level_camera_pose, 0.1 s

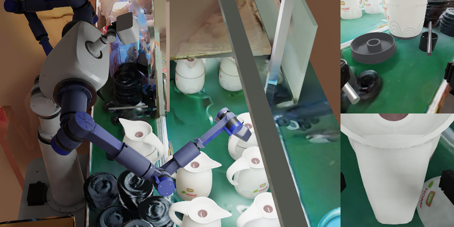R 299 1575 1427, 33 85 40, 77 0 -64, 81. L -363 1648 1693, 69 31 -66, -69 0 -72, 81. Camera 1774, 0 71 70, 100 0 0
R575894607533585540577500436081 L409912673569531434431500428081

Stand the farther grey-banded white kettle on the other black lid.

R574897608533586539576500435082 L409912673569531434431501428082
